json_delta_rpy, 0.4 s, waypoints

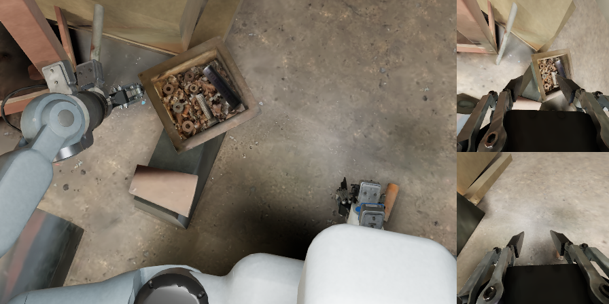R 337 -84 170, 70 5 -71, 8 -100 2, 57. L 379 413 372, 48 -17 -86, 37 -85 37, 68. Camera -2 139 1686, 23 4 -97, 19 -98 0

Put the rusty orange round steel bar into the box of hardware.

{"right": {"position": {"x": -23.6, "y": -93.3, "z": -73.8}, "rotation": {"roll": 1.2, "pitch": 0.7, "yaw": -17.2}, "grip": 0.61}, "left": {"rotation": {"roll": 0.0, "pitch": -0.1, "yaw": -0.1}, "grip": 0.68}}
